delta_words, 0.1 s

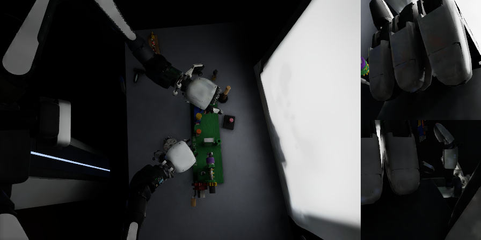R -31 812 132, -29 67 68, -91 2 -42, 81, tips 28 127 71, 32 18 79, 22 72 5, 35 72 -11, 50 70 -24. L 104 730 288, 13 92 -38, 77 -34 -54, 92, tips 28 -133 75, 33 -13 79, 19 -71 12, 34 -70 -2, 41 -78 -26. Camera 866, 0 96 29, 100 0 0

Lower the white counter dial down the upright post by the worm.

R left 2 down 8 away 8 tipaway 0 open 6t500500500i500500500 L right 0 open 1t500500500i500500500
